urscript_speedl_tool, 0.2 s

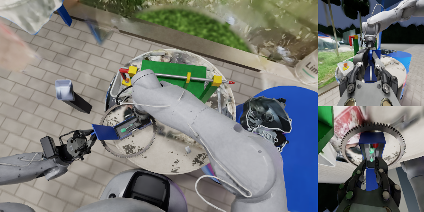R -88 733 161, -23 96 -13, 47 0 -88, 24. L -223 623 83, 77 -49 42, 47 0 -88, 6. Camera 805, 0 96 28, 100 0 0

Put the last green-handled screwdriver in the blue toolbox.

speedl(in_tool([-0.049, 0.009, -0.161, 0.01, -0.03, 0.01]), a=5) # right
rq_move(206) # right
speedl(in_tool([0.000, 0.000, 0.000, 0.00, 0.00, 0.00]), a=5) # left
rq_move(255) # left
